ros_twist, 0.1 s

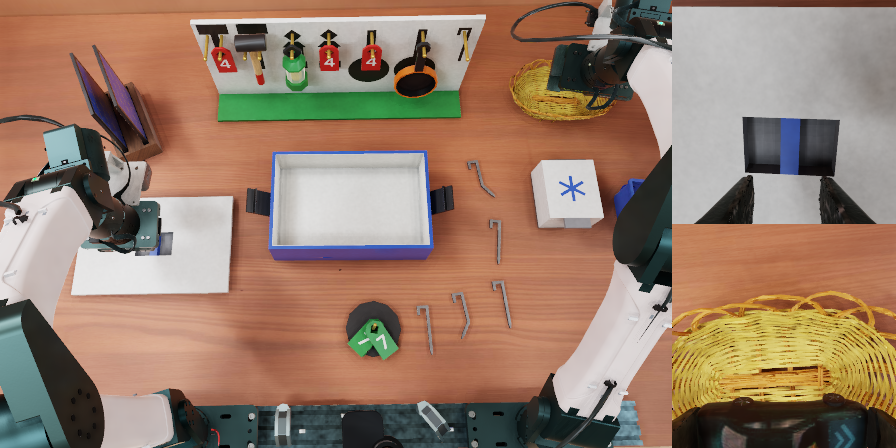R 534 -368 93, 44 -11 -89, -20 -98 2, 77. L 286 332 69, 14 4 -99, 2 -100 -4, 33. Camera 56 26 795, 32 1 -95, -1 -100 -1

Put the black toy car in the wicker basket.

right_twist: {linear: {x: -0.002, y: 0.003, z: -0.160}, angular: {x: 0.06, y: 0.26, z: 0.01}}
right_gripper: {position: 0.035}
left_twist: {linear: {x: 0.000, y: 0.000, z: 0.000}, angular: {x: 0.00, y: 0.00, z: 0.00}}
left_gripper: {position: 0.032}
